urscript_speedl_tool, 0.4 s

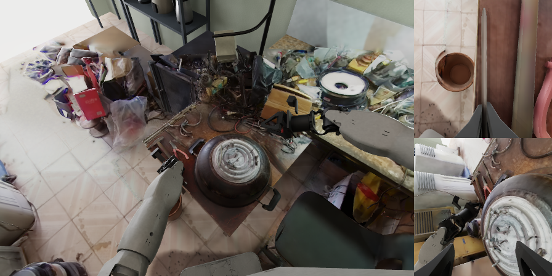R 213 628 434, -82 52 25, 56 82 13, 60. L -201 901 396, -29 86 42, 69 -12 72, 5. Base. Head -12 58. Camera 915, -2 85 53, 100 2 0

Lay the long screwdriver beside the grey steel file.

speedl(in_tool([0.000, 0.000, 0.000, 0.00, 0.00, 0.00]), a=5) # right
rq_move(85) # right
speedl(in_tool([-0.002, 0.005, 0.002, -0.03, 0.00, 0.00]), a=5) # left
rq_move(255) # left
set_base([0.000, 0.000, 0.003])
set_head([0.00, 0.00])
